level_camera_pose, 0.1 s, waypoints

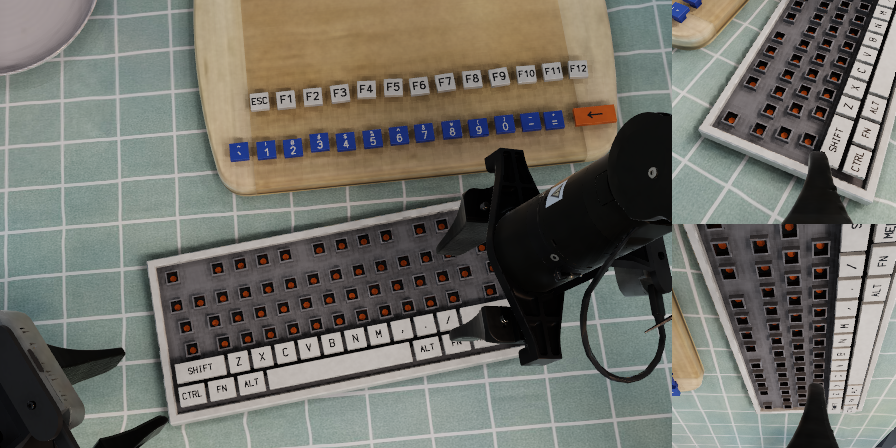R 72 748 209, -49 87 -6, 11 0 -99, 57. L -171 776 140, 65 62 44, 56 1 -83, 50. Camera 872, -2 94 33, 100 3 0
R518687302451587494511500401057 L457694285565562544556501417050

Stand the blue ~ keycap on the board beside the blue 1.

R519688302452588492511497401059 L457694285565562544557500418050
